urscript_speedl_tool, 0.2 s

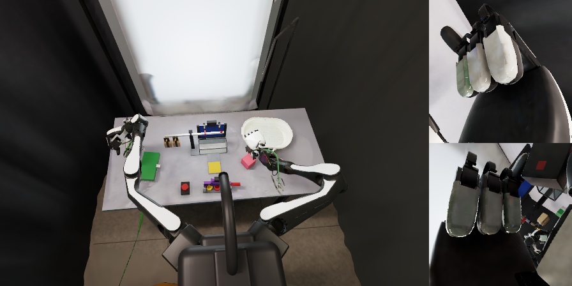R 212 1100 599, -35 92 14, 25 24 -94, 37, tips 33 100 73, 36 40 80, 25 72 2, 41 69 -11, 56 66 -23. L -486 1054 536, 10 90 -43, -90 27 34, 35, tips 28 -104 74, 31 -47 81, 11 -76 7, 25 -76 -5, 40 -76 -18. Camera 1219, 1 87 50, 100 -1 0

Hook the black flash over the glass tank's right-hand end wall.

speedl(in_tool([-0.069, -0.166, 0.125, -0.29, -0.27, 0.53]), a=5) # right
rq_move(255) # right
set_thumb([0.000, 0.000, 0.000]) # right
set_index([0.000, 0.000, 0.000]) # right
set_middle([0.000, 0.000, 0.000]) # right
set_ring([0.000, 0.000, 0.000]) # right
set_little([0.000, 0.000, 0.000]) # right
speedl(in_tool([0.000, 0.000, 0.000, 0.00, 0.00, 0.00]), a=5) # left
rq_move(145) # left
set_thumb([0.000, 0.000, 0.000]) # left
set_index([0.000, 0.000, 0.000]) # left
set_middle([0.000, 0.000, 0.000]) # left
set_ring([0.000, 0.000, 0.000]) # left
set_little([0.000, 0.000, 0.000]) # left
